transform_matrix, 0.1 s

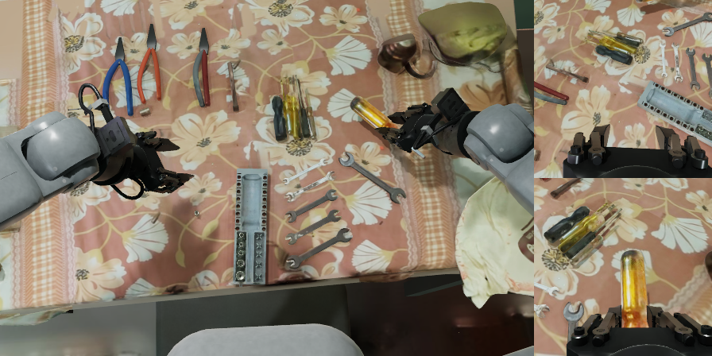R 497 -283 57, 37 39 -84, 72 -69 0, 30. L 406 90 169, 21 -46 -86, -90 -43 0, 57. Camera 112 -40 1167, 25 -1 -97, -5 -100 0
right matrix: 0.582 0.724 0.372 0.497 0.608 -0.690 0.392 -0.283 0.540 -0.002 -0.841 0.057; gripper: 0.030
left matrix: 0.369 -0.904 0.215 0.406 -0.781 -0.427 -0.456 0.090 0.504 0.001 -0.864 0.169; gripper: 0.057

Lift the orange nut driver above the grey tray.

right matrix: 0.580 0.726 0.370 0.496 0.608 -0.688 0.397 -0.281 0.542 -0.006 -0.840 0.057; gripper: 0.000
left matrix: 0.368 -0.905 0.216 0.406 -0.781 -0.426 -0.456 0.090 0.504 -0.001 -0.864 0.169; gripper: 0.058
